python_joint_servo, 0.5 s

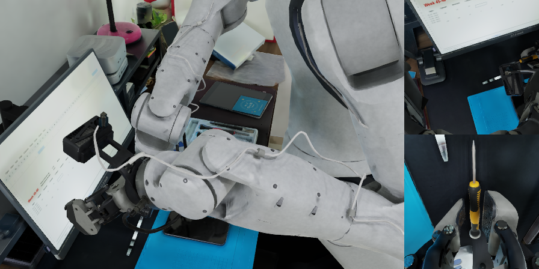R joints -11 -114 -31 -51 -20 0 63, 369 159 17, 27 0 -96, 96 0 27, 21. L joints 110 -79 -122 -134 51 -30 -61, 353 341 213, 78 -23 -58, -29 -96 -2, 120. Camera 84 735 705, 18 -75 -63, -97 -23 0
right.servo_j([-0.193, -1.984, -0.533, -0.896, -0.342, 0.000, 1.105])
right.gripper.move(0.021)
left.servo_j([1.918, -1.384, -2.124, -2.344, 0.893, -0.520, -1.064])
left.gripper.move(0.120)

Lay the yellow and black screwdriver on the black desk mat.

right.servo_j([-0.092, -1.854, -0.410, -1.185, -0.370, 0.087, 1.225])
right.gripper.move(0.055)
